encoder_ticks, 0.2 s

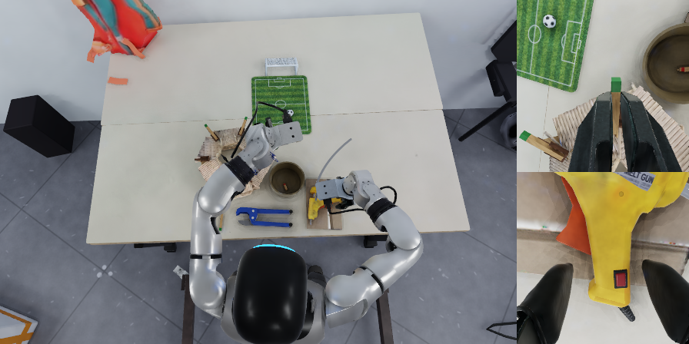R joints -75 -64 78 10 14 15 65, 291 -184 24, -4 17 -98, 98 18 -1, 51. L joints -111 27 -79 42 -31 56 -58, 395 12 169, 33 -27 -90, -92 -30 -25, 6. Camera 26 35 998, 32 2 -95, 6 -100 0
1193,1315,2930,2159,2210,2214,2792,51,784,2350,1152,2526,1691,2690,1394,6

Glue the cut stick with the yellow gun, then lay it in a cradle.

1193,1315,2930,2159,2210,2214,2793,52,770,2299,1139,2612,1697,2738,1386,0
